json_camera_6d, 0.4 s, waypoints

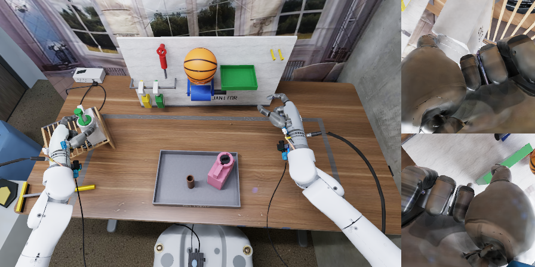R 231 -107 793, -63 -33 70, -71 60 -36, 45, tips -61 -132 236, -57 -186 238, -27 -138 139, -6 -140 136, 14 -147 129. L -420 -32 810, 34 -29 90, -91 -36 22, 55, tips -66 124 239, -67 194 239, -27 136 142, -7 138 139, 12 145 130. Camera 853, -1 -52 -85
{"right": {"position": [0.231, -0.107, 0.793], "rotation": [0.305, 0.727, 0.615, -0.710, 0.604, -0.362], "gripper": 0.045, "thumb": [-0.061, -0.132, 0.236], "index": [-0.057, -0.186, 0.238], "middle": [-0.027, -0.138, 0.139], "ring": [-0.006, -0.140, 0.136], "little": [0.014, -0.147, 0.129]}, "left": {"position": [-0.420, -0.032, 0.810], "rotation": [-0.258, 0.887, 0.383, -0.906, -0.360, 0.224], "gripper": 0.055, "thumb": [-0.066, 0.124, 0.239], "index": [-0.067, 0.194, 0.239], "middle": [-0.027, 0.136, 0.142], "ring": [-0.007, 0.138, 0.139], "little": [0.012, 0.145, 0.130]}}

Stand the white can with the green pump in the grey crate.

{"right": {"position": [0.231, -0.107, 0.793], "rotation": [0.305, 0.728, 0.614, -0.710, 0.603, -0.363], "gripper": 0.047, "thumb": [-0.060, -0.133, 0.236], "index": [-0.057, -0.185, 0.238], "middle": [-0.027, -0.138, 0.139], "ring": [-0.006, -0.140, 0.136], "little": [0.014, -0.147, 0.129]}, "left": {"position": [-0.419, -0.045, 0.787], "rotation": [-0.263, 0.885, 0.385, -0.904, -0.365, 0.222], "gripper": 0.012, "thumb": [-0.066, 0.124, 0.239], "index": [-0.067, 0.194, 0.239], "middle": [-0.027, 0.136, 0.142], "ring": [-0.007, 0.138, 0.139], "little": [0.012, 0.145, 0.130]}}
